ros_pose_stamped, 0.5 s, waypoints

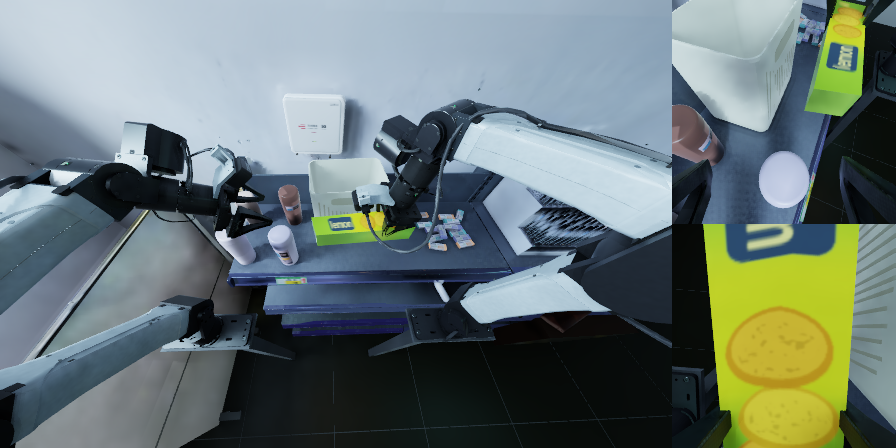R 194 -128 187, -2 22 -98, 100 9 0, 52. L 204 154 239, 30 -77 -56, -92 -40 5, 84. Camera -83 3 553, 61 -3 -79, -3 -100 2
right_pose: {position: {x: 0.1935, y: -0.1276, z: 0.1873}, orientation: {x: -0.670, y: -0.734, z: -0.077, w: 0.080}}
right_gripper: {position: 0.0519}
left_pose: {position: {x: 0.2043, y: 0.1543, z: 0.2393}, orientation: {x: 0.745, y: -0.473, z: 0.379, w: 0.277}}
left_gripper: {position: 0.0838}

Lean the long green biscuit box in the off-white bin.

right_pose: {position: {x: 0.1939, y: -0.1278, z: 0.1876}, orientation: {x: -0.670, y: -0.734, z: -0.077, w: 0.079}}
right_gripper: {position: 0.0299}
left_pose: {position: {x: 0.1735, y: 0.0845, z: 0.2257}, orientation: {x: 0.625, y: -0.574, z: 0.396, w: 0.352}}
left_gripper: {position: 0.0836}
